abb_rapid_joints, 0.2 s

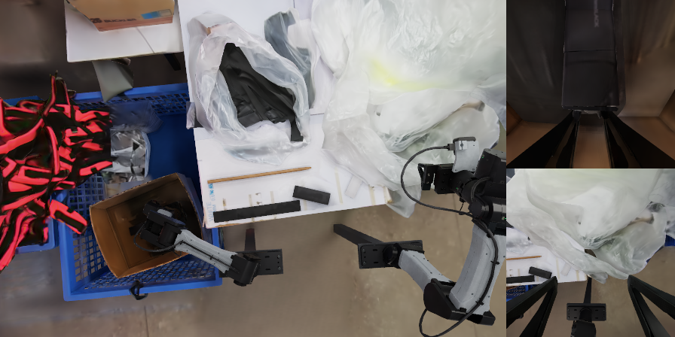R joints -12 78 98 -85 -7 -11, 274 -268 1062, 43 3 -90, 1 -100 -3, 98. L joints 65 198 112 -7 1 -42, 147 537 325, 0 -5 -100, 96 29 -2, 35. Camera 258 215 2019, 4 -1 -100, -6 -100 1
T_ROB_R: MoveAbsJ [-12.2,78.0,97.5,-85.1,-7.0,-10.7], vmax, fine, tool0;
T_ROB_R: g_MoveTo 98.1;
T_ROB_L: MoveAbsJ [65.1,197.5,112.3,-7.5,1.0,-42.1], vmax, fine, tool0;
T_ROB_L: g_MoveTo 34.9;

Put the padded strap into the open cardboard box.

T_ROB_R: g_MoveTo 98.2;
T_ROB_L: MoveAbsJ [64.9,199.2,112.2,-6.9,2.6,-42.3], vmax, fine, tool0;
T_ROB_L: g_MoveTo 24.1;
